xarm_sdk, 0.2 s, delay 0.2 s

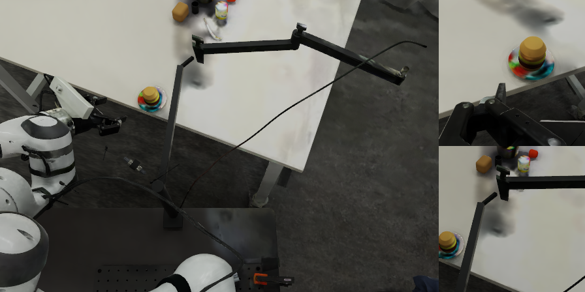R 578 272 111, 57 -57 -59, -70 -71 1, 88. Camera 63 -28 1058, 38 -1 -92, -2 -100 0
arm.set_servo_cartesian([578.2, 271.7, 110.9, 179.4, -53.9, -44.3])
arm.set_gripper_position(850)

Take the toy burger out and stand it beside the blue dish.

arm.set_servo_cartesian([635.8, 211.4, 67.1, 179.6, -53.9, -44.7])
